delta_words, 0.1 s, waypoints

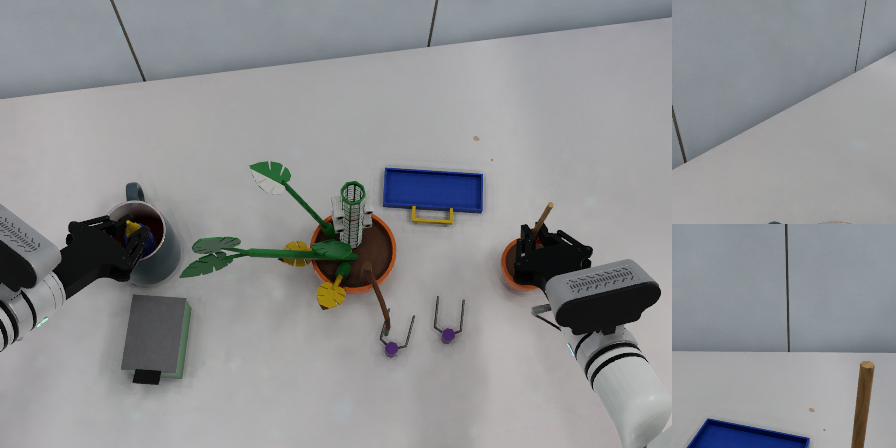R 229 928 340, -20 50 85, 97 1 23, 12. L -238 938 348, 48 57 67, 81 0 -58, 19. Camera 1030, 0 94 35, 100 0 0

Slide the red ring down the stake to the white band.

R right 0 tipaway 0 open 14 L up 6 close 19
